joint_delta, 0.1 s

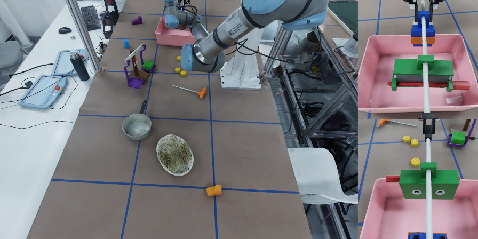R joints 67 -99 100 -24 150 -16, 412 -494 219, 8 56 -82, 99 -13 1, 29. L joints -31 -163 -60 -126 -124 13, 444 -263 230, -8 -55 -83, -99 13 0, 15. Camera 366 1136 1015, 2 -59 -81, -100 -4 0

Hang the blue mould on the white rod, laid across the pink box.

R471515422577479508472 L520485578432524485485
